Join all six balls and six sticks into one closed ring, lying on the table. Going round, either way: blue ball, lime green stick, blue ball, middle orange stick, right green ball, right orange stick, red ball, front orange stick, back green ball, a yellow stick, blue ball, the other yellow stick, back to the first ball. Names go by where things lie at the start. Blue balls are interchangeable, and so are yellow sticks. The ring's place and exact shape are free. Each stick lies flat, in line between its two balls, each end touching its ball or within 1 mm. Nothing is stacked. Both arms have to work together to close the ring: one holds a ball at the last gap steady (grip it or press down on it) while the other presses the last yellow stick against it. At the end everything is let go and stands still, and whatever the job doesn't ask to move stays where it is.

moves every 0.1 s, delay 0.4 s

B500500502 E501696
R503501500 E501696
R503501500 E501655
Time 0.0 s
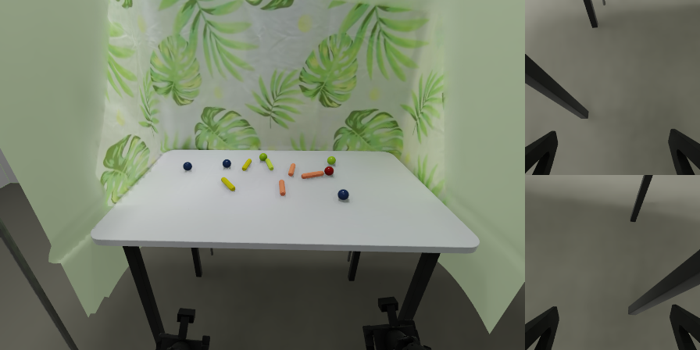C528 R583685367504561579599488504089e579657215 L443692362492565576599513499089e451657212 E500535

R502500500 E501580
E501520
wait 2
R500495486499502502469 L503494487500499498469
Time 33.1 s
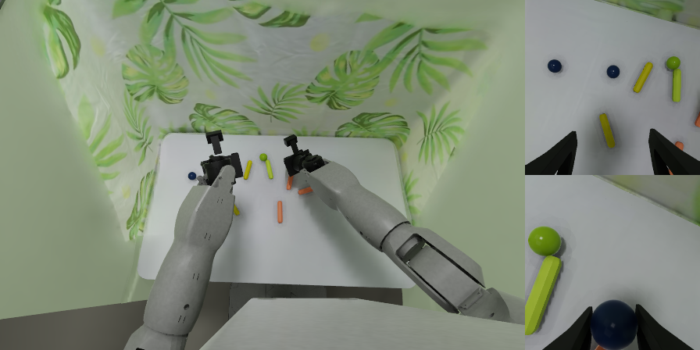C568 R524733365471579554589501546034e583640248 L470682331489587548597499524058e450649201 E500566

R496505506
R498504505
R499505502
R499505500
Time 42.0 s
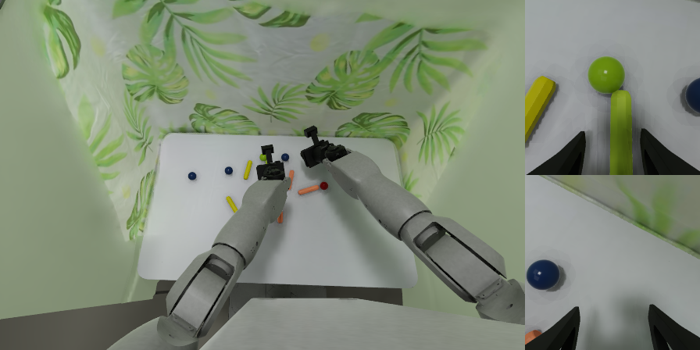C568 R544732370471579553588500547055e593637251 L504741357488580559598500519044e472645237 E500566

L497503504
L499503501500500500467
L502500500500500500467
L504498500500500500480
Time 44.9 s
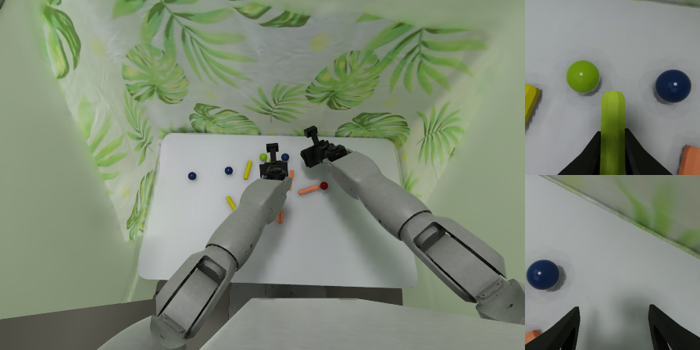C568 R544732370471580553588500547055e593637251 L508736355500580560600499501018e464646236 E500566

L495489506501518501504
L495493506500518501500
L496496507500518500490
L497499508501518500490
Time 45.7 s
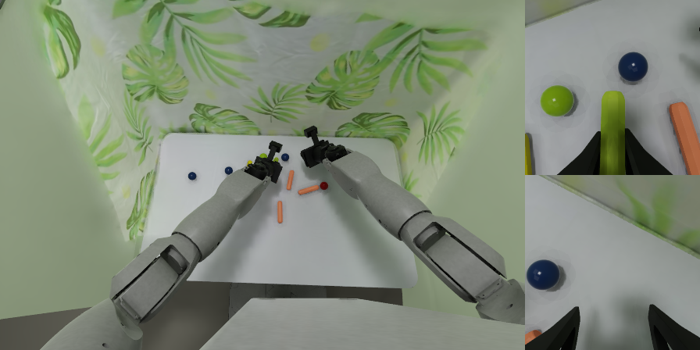C568 R544732370471580553588500547055e593637251 L510733356531580552586499450018e443641244 E500566

L497508506500511500490
L500508505500508500504
L506506503500505500500
L509503504500502499490
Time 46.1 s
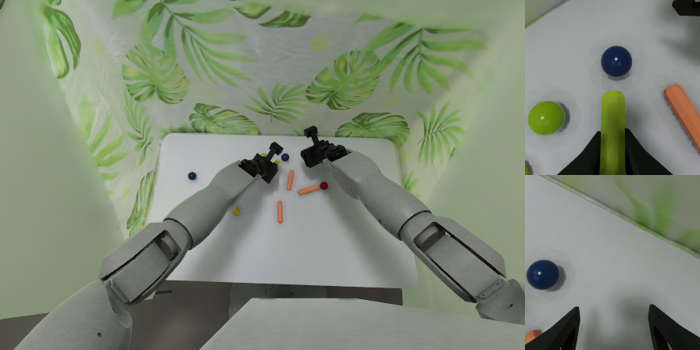C568 R544732370471580553588500547055e593637251 L509737356543580543571500429018e440638251 E500566

L510502504
L507501503
L506502503
L506502503
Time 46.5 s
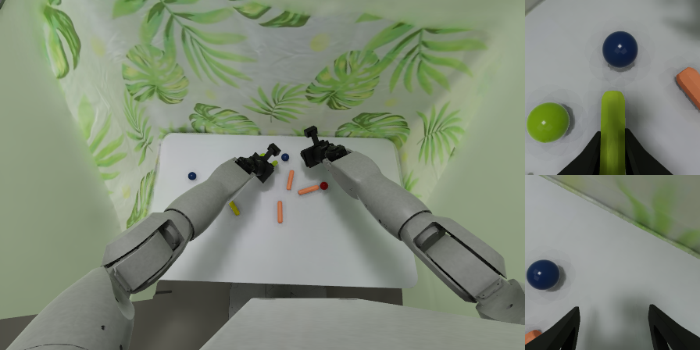C568 R544732370471580553588500547055e593637251 L508740357545580540566500425018e442636255 E500566

L505501503
L506499502
L504498501
L503498501
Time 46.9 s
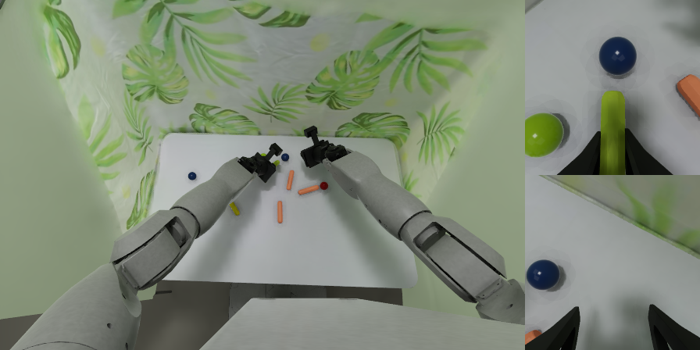C568 R544732370471580553588500547055e593637251 L509742358545580540566500425018e445636257 E500566

L503498500
L503497500
L503497500
L502498500
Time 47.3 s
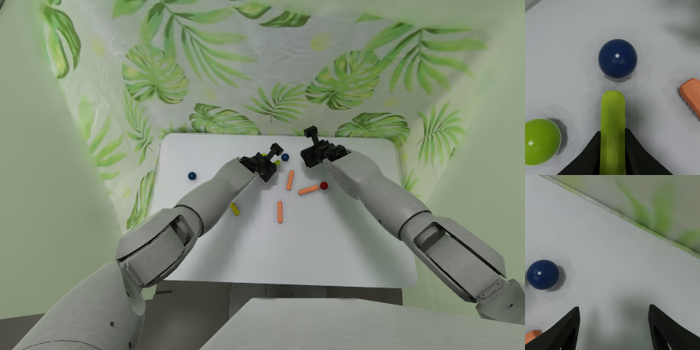C568 R544732370471580553588500547055e593637251 L510743359545580540566500425018e447636257 E500566

L501498501
L502497501
hold
hold
hold
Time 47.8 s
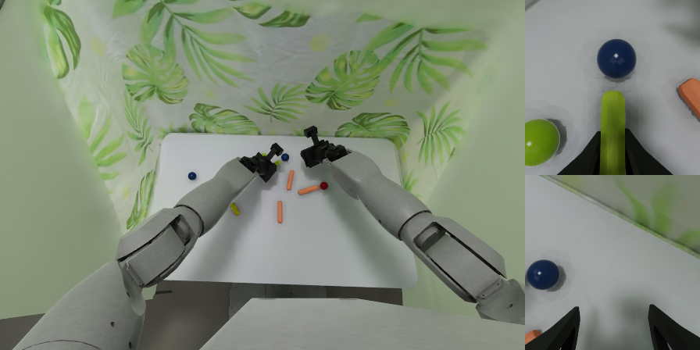C568 R544732370471580553588500547055e593637251 L511743359546580540566500425018e447636258 E500566

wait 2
L501501500
L503503501
L504502501
L505500502
L504499502
L502500502
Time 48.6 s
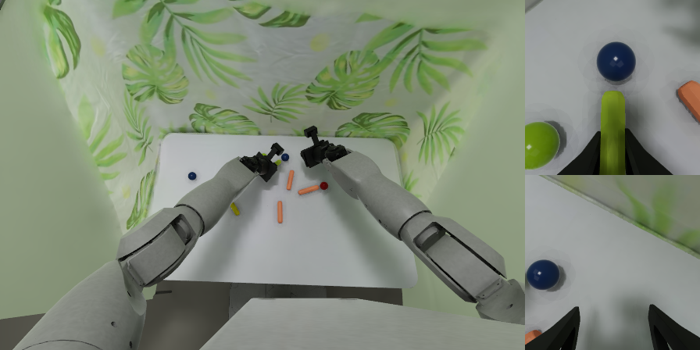C568 R544732370471580553588500547055e593637251 L510743359545580540566500425018e448636258 E500566

L502500502
L501499501
L501498500
hold
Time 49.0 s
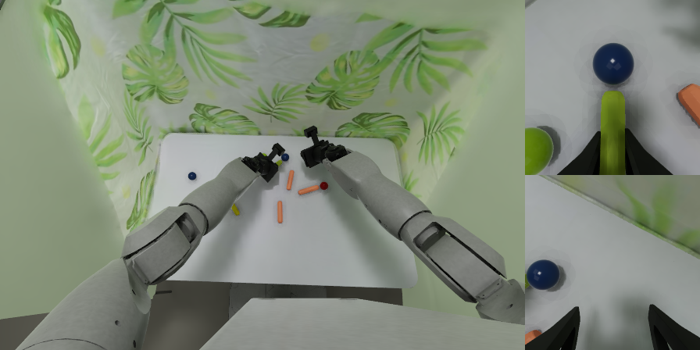C568 R544732370471580553588500547055e593637251 L512744359546580539566499425018e450636259 E500566

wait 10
R494499489500507500489 L500499500501501500524
R487499478499514500489 L500499500501501500524
R477503466498516502494 L496485498500499500518
R472507460498515502500 L491473496
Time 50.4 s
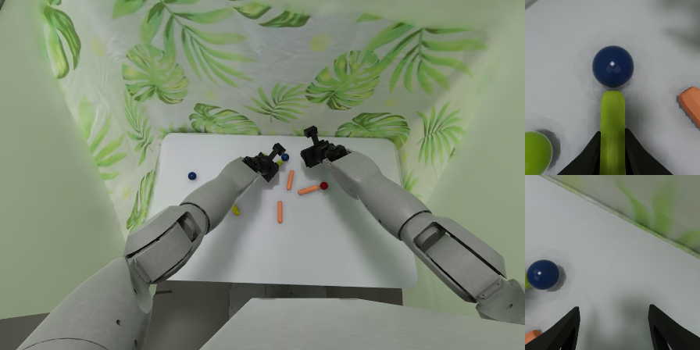C568 R544732370471580553588500547055e593638250 L512744360546580540566500425018e450636259 E500566

R476505464499514502500 L478470495500496500518
R481501471499514502500 L462478495500492501518
R487500481499510501500 L465488493499493501510
R488499484500509501500 L467497489499495501500
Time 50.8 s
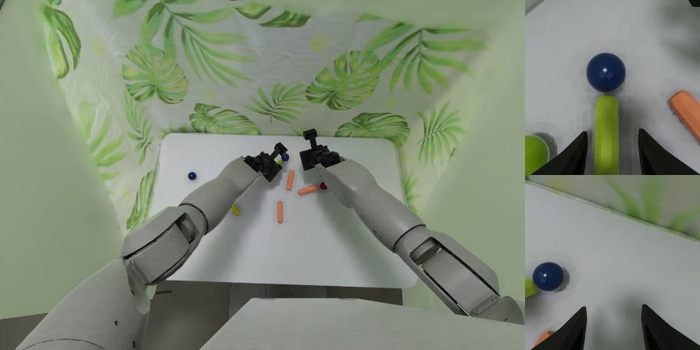C568 R540732362485579559596499527044e589642241 L515738359547579539564499424041e446636257 E500566

R488498483500511501500 L466500490500494500500
R489499481500512501500 L466500490500494500500
R483502476499511502500 L460502490500494501500
R483502476499511502500 L457501492500493501500
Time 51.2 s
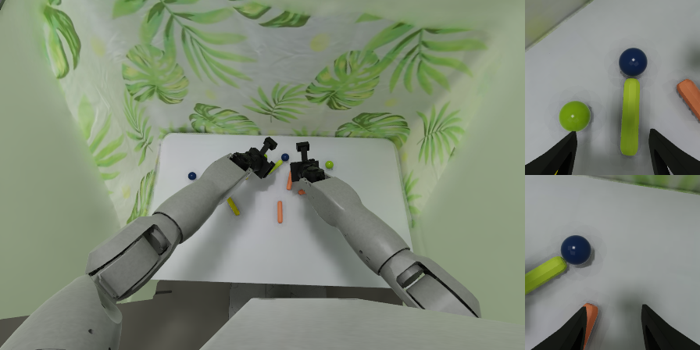C568 R534732354493580560599500511044e581646231 L501732358542580543571500430058e433636251 E500566

R486500480499511501500 L460500493500493500500
R487500481500511501500 L461501491500493500500
R487499481500511501500 L461501490500494500500
R486499481499511501500 L462501490500494500500
